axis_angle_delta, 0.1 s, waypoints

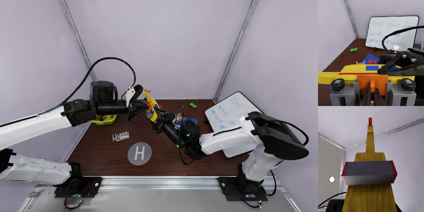R 210 28 307, 70 65 28, -6 45 -89, 44. L 215 66 336, 41 -86 -31, -91 -39 -14, 5. Camera -171 0 651, 78 1 -63, 0 -100 -1

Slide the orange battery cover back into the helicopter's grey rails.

right rotation: 0.65 0.36 -0.67 0.6; gripper: 0.0
left position: 0.1 0.3 -1.0; rotation: 0.91 0.37 0.18 2.7; gripper: 0.2
